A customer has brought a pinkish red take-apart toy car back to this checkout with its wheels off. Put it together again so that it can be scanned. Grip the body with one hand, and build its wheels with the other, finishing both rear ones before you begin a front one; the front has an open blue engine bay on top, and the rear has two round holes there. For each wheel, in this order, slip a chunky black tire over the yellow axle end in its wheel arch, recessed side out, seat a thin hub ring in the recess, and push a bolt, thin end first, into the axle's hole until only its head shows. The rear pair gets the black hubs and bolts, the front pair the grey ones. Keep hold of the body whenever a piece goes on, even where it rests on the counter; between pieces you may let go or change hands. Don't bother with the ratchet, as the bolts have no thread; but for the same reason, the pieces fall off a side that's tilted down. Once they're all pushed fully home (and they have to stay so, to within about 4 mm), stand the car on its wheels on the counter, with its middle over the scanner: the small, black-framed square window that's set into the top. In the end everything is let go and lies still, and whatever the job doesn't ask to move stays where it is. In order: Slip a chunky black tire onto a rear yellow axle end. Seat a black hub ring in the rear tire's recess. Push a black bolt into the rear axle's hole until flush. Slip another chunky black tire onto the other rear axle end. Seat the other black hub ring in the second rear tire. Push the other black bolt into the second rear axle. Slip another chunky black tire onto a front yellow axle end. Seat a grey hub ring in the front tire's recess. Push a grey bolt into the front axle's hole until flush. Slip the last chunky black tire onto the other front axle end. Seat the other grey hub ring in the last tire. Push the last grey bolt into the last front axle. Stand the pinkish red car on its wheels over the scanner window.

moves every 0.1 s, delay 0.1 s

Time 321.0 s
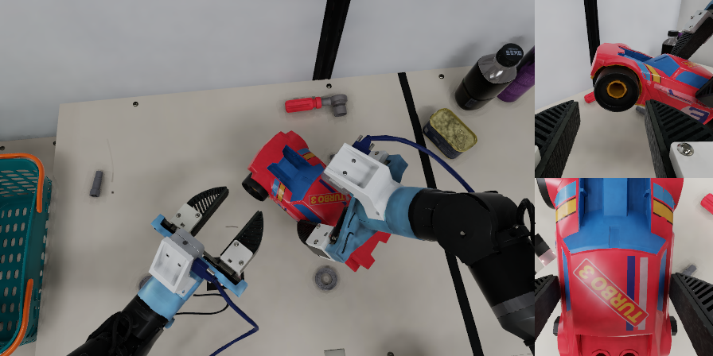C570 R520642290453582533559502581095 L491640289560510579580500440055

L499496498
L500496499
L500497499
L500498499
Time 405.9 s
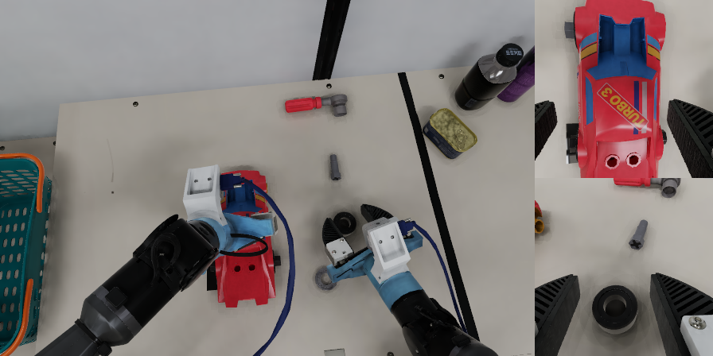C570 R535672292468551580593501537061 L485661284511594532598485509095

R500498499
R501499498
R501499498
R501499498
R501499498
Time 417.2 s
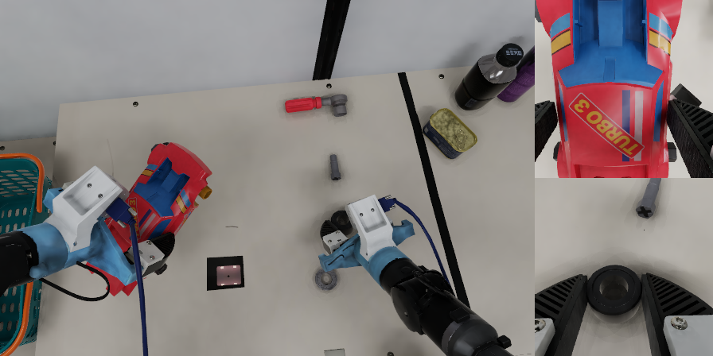C570 R534676291478582553593501538045 L453641283538582543575499434094

R506498498468500486490
R505499496467500486490
R504499496468500487490
R504498496469500488490
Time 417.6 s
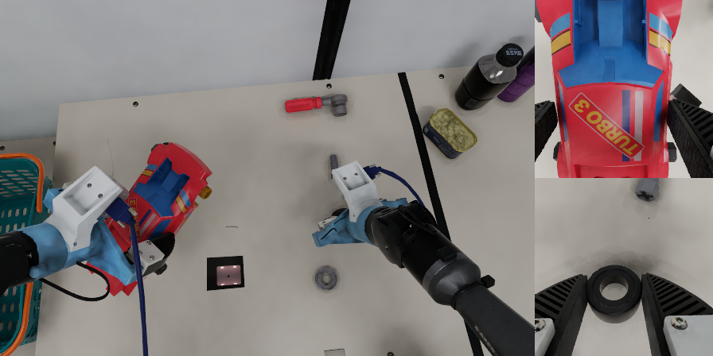C570 R534676292492597521593500538045 L453641283538582543575499434094

R504498496475500490490
R504499495480500492490
R504500496486500495490
R503501497489500496490
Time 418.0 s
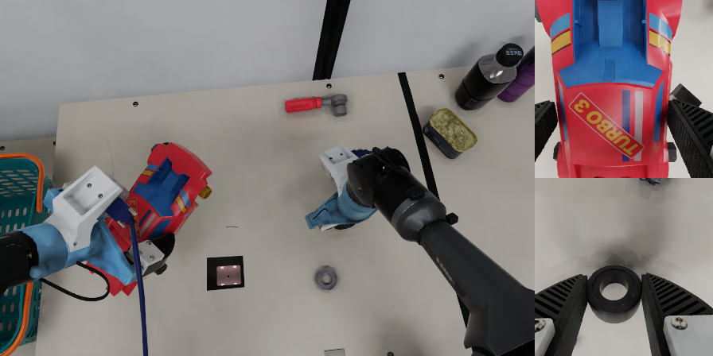C570 R535677292501600499593499538045 L453641283538582543575499434094

R503502498492500497490
R503502498495501498490
R502500499497501499490
R502499499
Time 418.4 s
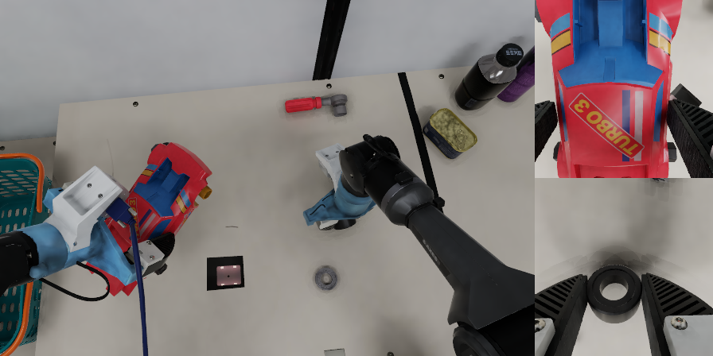C570 R535678291503600493592499538045 L453641283538582543575499434094

R502500499
R503499499
R503499499498501499514
R502500499
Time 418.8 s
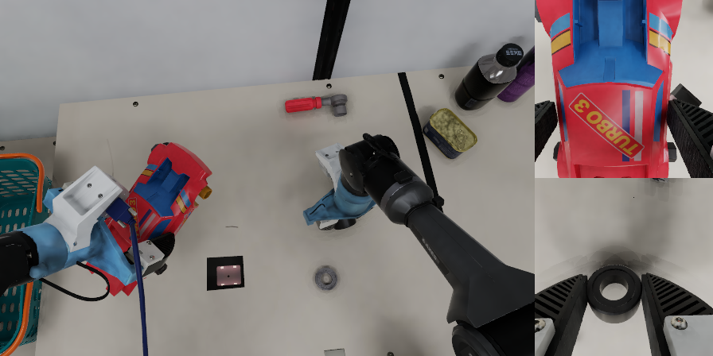C570 R535678291504600493593500538047 L453641283538582543575499434094

R502499499
R501498500500500500491
R500497501501500500490
R500498501501500500493
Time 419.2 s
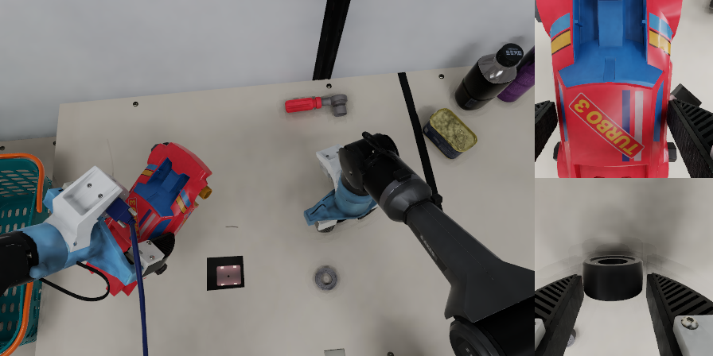C570 R535678291504599491593500537049 L453641283538582543575499434094

R500498501
R499498501
R499498501
R499498500501500501513
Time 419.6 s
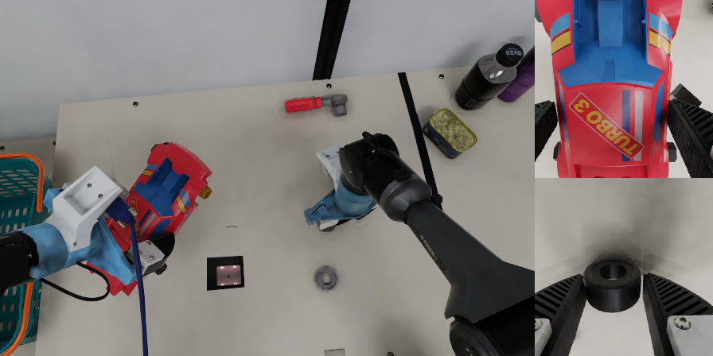C570 R535678291504599491593500537048 L453641283538582543575499434094

R500499500500500500513
R500499500500500500508
hold
hold
